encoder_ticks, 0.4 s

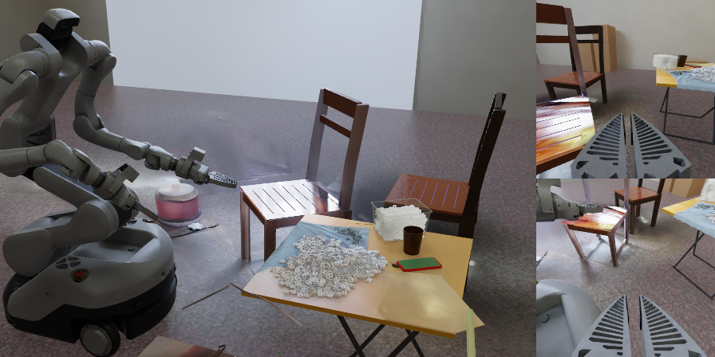R joints -76 -42 5 -130 9 -43 47, 406 -146 66, 41 58 -71, 82 -58 0, 19. L joints 77 -3 4 -107 -1 8 16, 537 268 51, 92 22 -32, 23 -97 0, 11. Base. Camera 1365 -1701 854, -31 89 -34, 95 33 0
1188,1573,2104,572,2145,1554,2580,19,2930,2019,2090,826,2036,2135,2233,11,0,0,2048

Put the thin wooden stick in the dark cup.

1188,1573,2104,572,2145,1555,2580,20,2930,2019,2090,826,2036,2135,2233,12,20,-3,2048
